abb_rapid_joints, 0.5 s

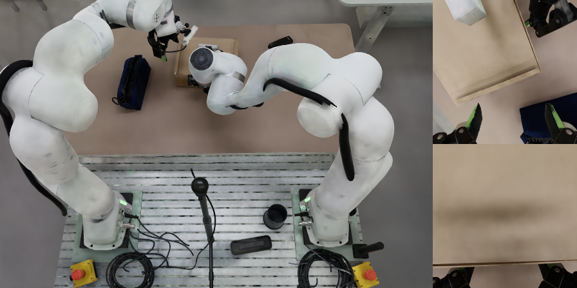R joints 43 14 4 -124 -30 147 77, 443 18 36, 34 -2 -94, -7 -100 0, 87. L joints -36 6 12 -112 -3 118 96, 524 158 148, -3 -3 -100, -90 43 1, 88. Camera -289 -28 1174, 39 1 -92, -1 -100 -2
T_ROB_R: MoveAbsJ [43.0,13.9,4.5,-123.6,-29.6,147.0,76.9], vmax, fine, tool0;
T_ROB_R: g_MoveTo 87.4;
T_ROB_L: MoveAbsJ [-36.3,5.9,12.1,-112.0,-3.5,118.1,96.0], vmax, fine, tool0;
T_ROB_L: g_MoveTo 87.6;

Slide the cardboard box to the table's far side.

T_ROB_R: MoveAbsJ [38.2,22.2,3.3,-111.9,-25.5,145.4,66.7], vmax, fine, tool0;
T_ROB_R: g_MoveTo 87.6;
T_ROB_L: MoveAbsJ [-35.2,-3.8,14.5,-122.4,1.2,119.6,64.6], vmax, fine, tool0;
T_ROB_L: g_MoveTo 87.4;
